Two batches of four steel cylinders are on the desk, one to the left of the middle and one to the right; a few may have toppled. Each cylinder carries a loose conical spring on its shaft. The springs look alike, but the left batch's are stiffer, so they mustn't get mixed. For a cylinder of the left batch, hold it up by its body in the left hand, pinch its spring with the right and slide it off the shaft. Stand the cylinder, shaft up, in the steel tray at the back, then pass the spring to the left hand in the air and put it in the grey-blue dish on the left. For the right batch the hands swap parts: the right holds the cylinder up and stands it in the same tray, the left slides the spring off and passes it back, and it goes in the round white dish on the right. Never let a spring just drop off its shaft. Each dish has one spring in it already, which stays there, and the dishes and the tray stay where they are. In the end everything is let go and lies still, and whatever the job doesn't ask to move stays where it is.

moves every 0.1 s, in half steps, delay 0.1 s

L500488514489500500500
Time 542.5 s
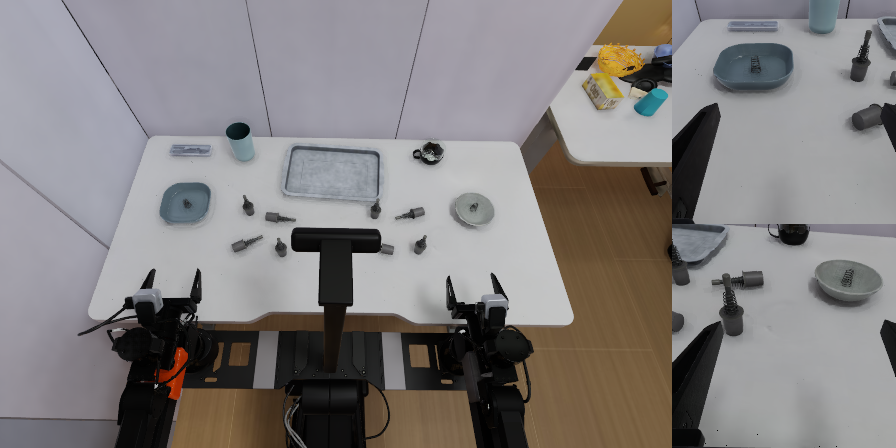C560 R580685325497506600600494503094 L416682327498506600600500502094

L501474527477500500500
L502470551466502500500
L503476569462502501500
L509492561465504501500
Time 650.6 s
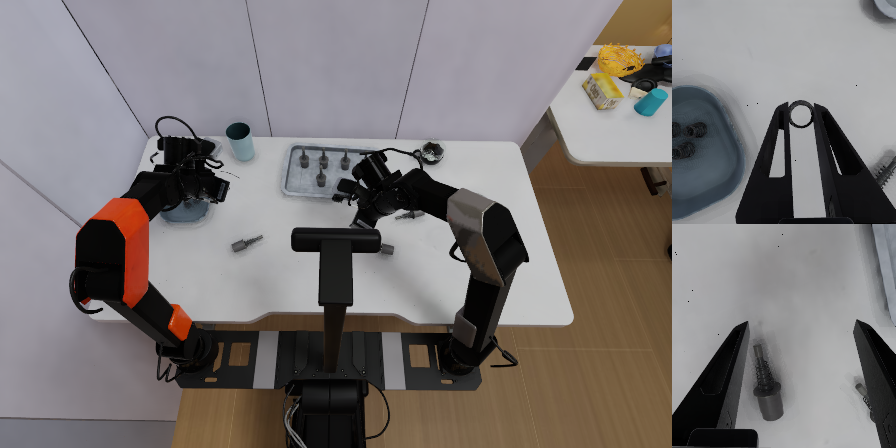C560 R519691366471591528538484591066 L430683385522577560592504461014

R511512489490496479505 L439510501501488501490
R520516486489496472505 L429512499503490503490
R511514489490498479500 L441510499500492503490
R511514489490498479505 L438512499500490503490
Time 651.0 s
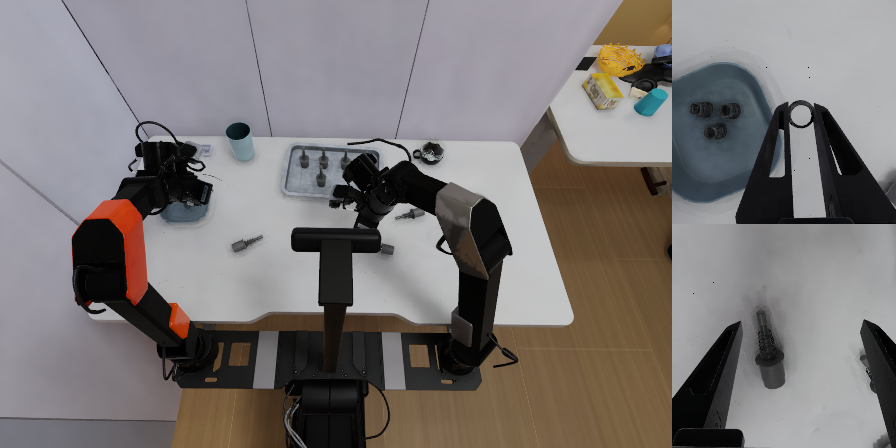C560 R521694363486597521534485593071 L419685385518577561594505466014

R520516486489496472500 L429516499501490501490
R514514489490498479500 L441514497501490501490
R511516489490498479500 L438518496499490501490
R519518485489498472500 L429518499500492503490
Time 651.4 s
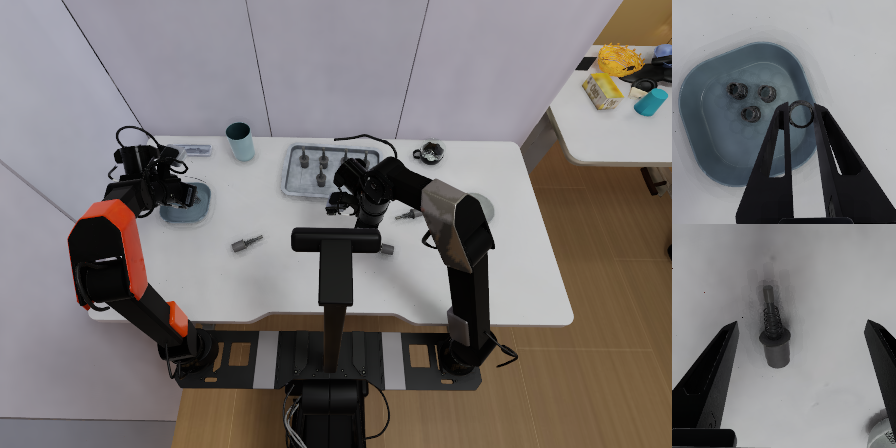C560 R525696360501599515530486594075 L410687385515576563595506469014

R511514489492498477500 L439516501499490501490
R510516490492496480500 L443522499499490501490
R514514492490498479500 L446522499500492500490
R514512489490498479500 L445524498499492501490
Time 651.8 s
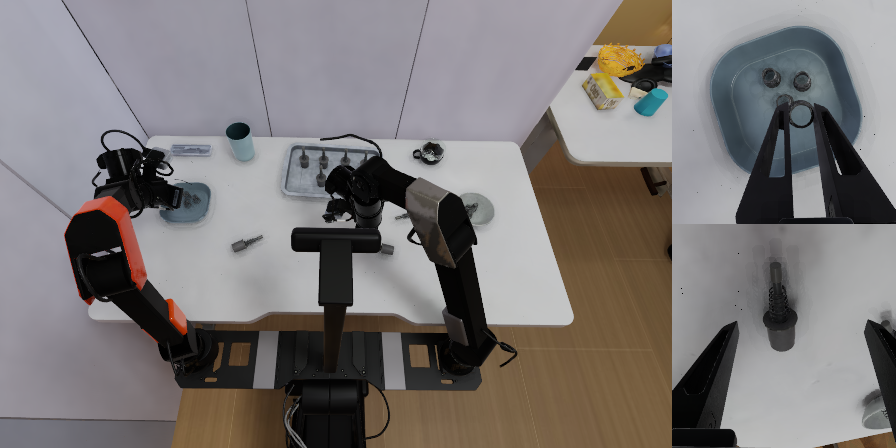C560 R528699358517598508526487596075 L400690385512576564596507474014

R506510494494498486500 L462518498499494501490
R506514494496500490500 L473520501
R509516494497500491500 L480522503
R511516494497500491500 L482526501499496501490
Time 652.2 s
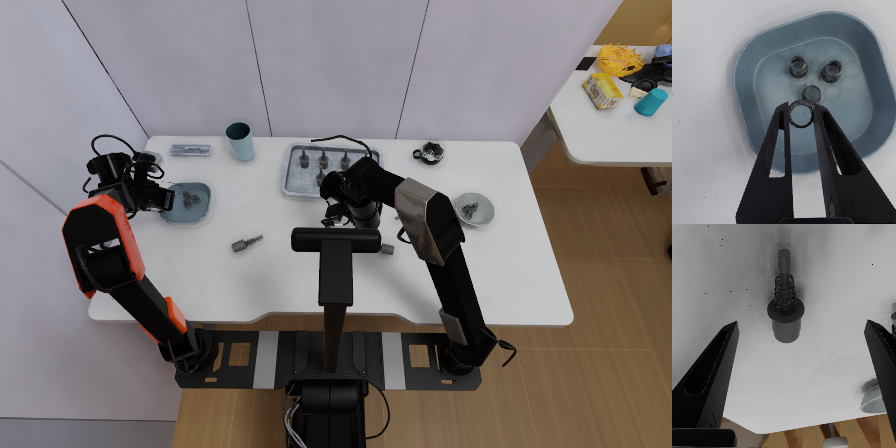C560 R529701357525597506524488596075 L395693385510576564597508476014

R509516494496500493500 L483522500
R507514496497500494500 L486518500
R507512496497500494500 L484516501
R507512496497500494500 L484518501500496500490
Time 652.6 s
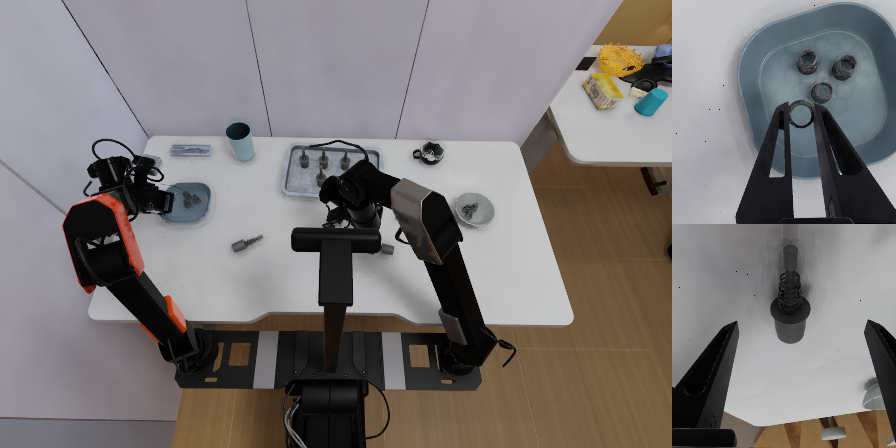C560 R531704356529596503523490597075 L393696386509576564597508477014

R507512496500500494500 L486518500
R506510497 L490512498
R501504499 L492506500
L493502501
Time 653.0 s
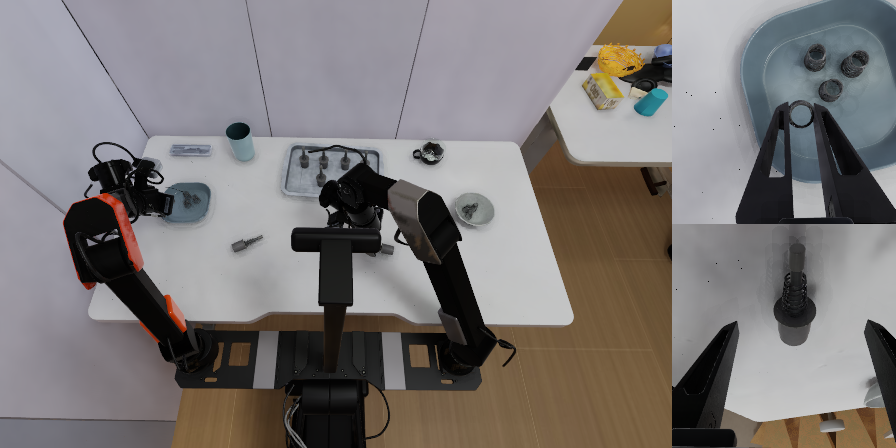C560 R532705355532595503523490597075 L392698386509576564597508477014

L493500501
L494500500
L494500500
L494500500
hold
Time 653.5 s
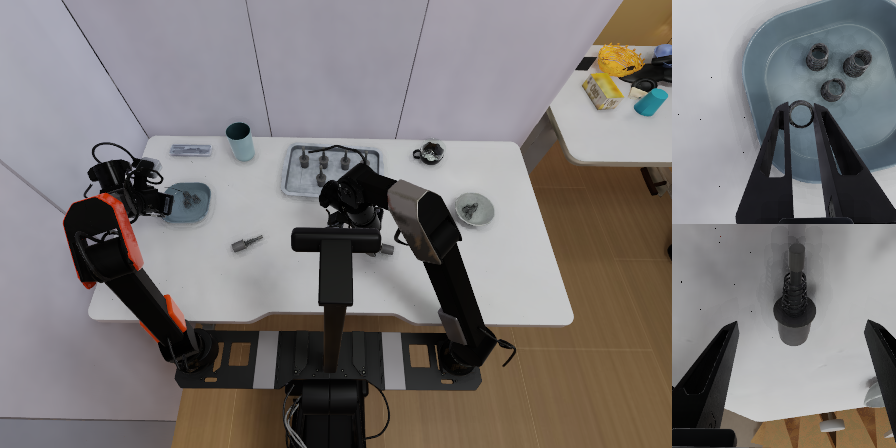C560 R532705355532595503523489597075 L392699386508576564597508478014

hold
hold
hold
R514514494487500490484 L501510504
R528528492476500481484 L506522509
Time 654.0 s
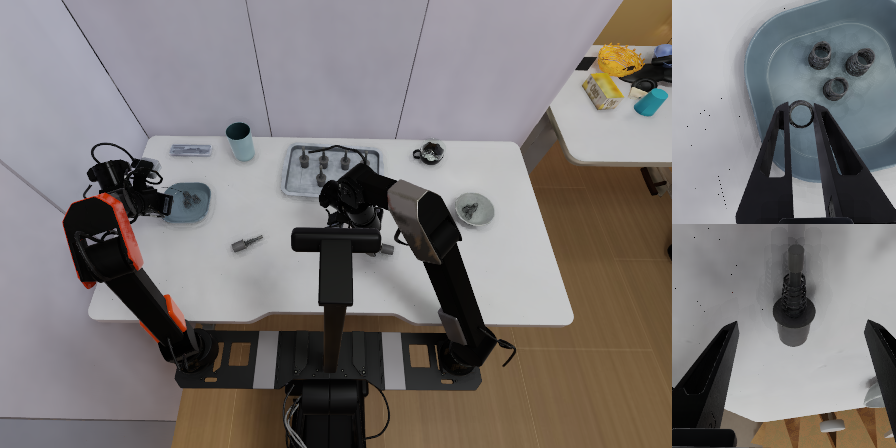C560 R533706355533594502523490597068 L391698386508576565597508478014

R535538493478500483474 L506538506
R535536493486500491482 L507548501
R528524492494500497487 L507544499
R523516495497502500495 L507536499
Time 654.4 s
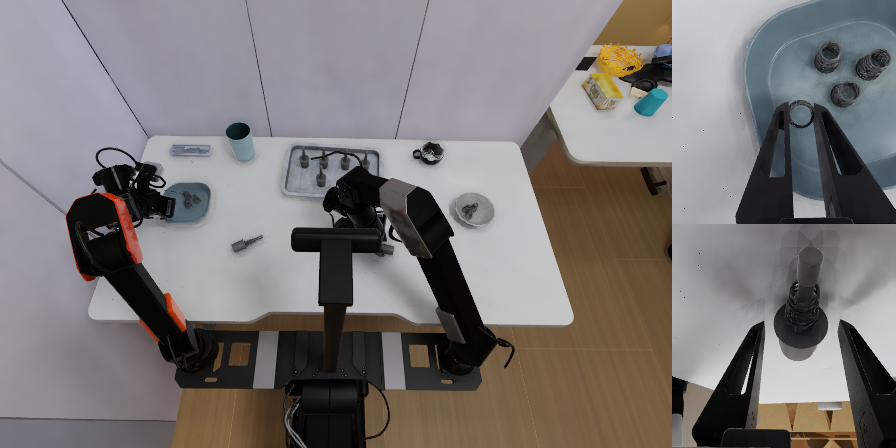C560 R539713353541591492522499598041 L391705387508576565597508478014

R511508497499500499473 L506520500497500500514
R507502499499500499475 L506510500497500500508
R501500499499500501487 L506502500
R501500501500500500490 L506500500
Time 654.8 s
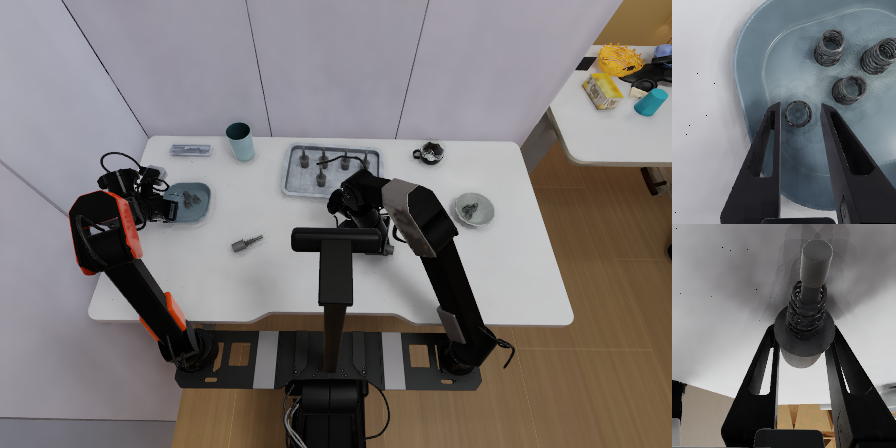C560 R540714353541591491522499598025 L391707387508576564597508479022

R501500501500500500490 L506500500
R500500500500500500490 L506500500
hold
R500490500 L501488499
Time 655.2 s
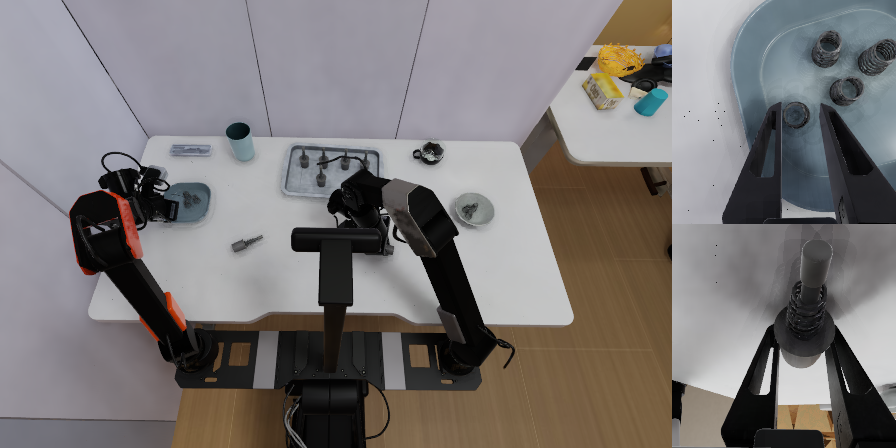C560 R540714353541591491522499598025 L391708387508576564597508478022

R500480500 L500474497
R491466506503502514490 L518456496506506497500
R480456514510504530490 L534440495511512494500
R474456522514506534490 L554444492516516490500
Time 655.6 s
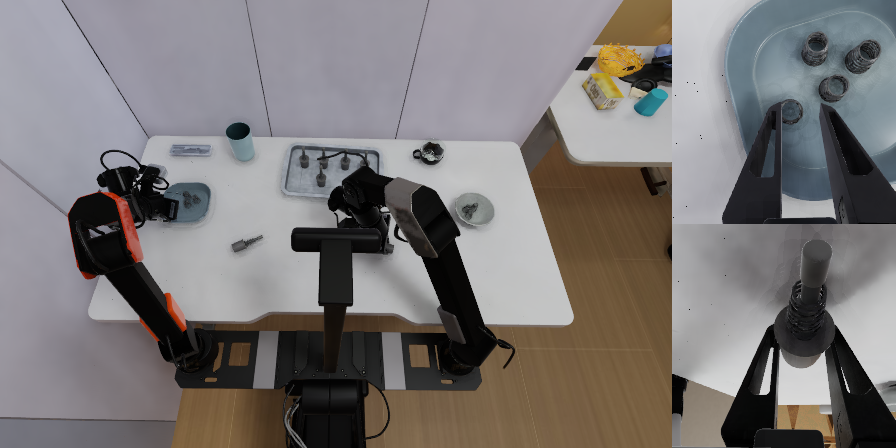C560 R538709354534594492523500597025 L395703386513576564597504476022

R473464524515506533490 L567450494517520489500
R476476518511504526490 L561464491514518492500
R476478518511502526490 L562470492513516490500
R473478521511504528490 L571470492516518487500
